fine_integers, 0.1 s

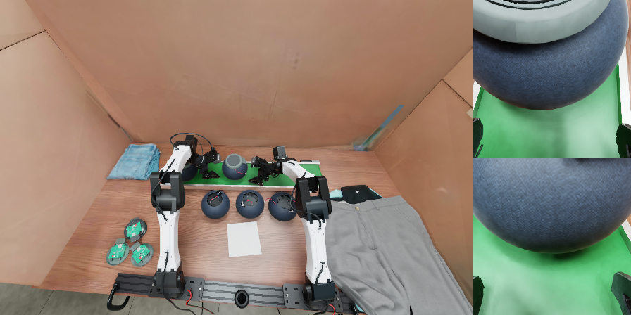R 509 -27 66, 15 82 -55, 99 -13 7, 94. L 504 153 101, 13 -72 -69, -99 -12 -6, 94. Camera -46 13 850, 64 5 -76, 6 -100 -1
50939,-2690,6572,-17355,-15860,-10043,9360,50361,15288,10116,18554,-16919,8566,9360

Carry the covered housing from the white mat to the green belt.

50803,-2815,8566,-16912,-15447,-10526,9360,48571,18113,14598,20037,-15890,8603,9360
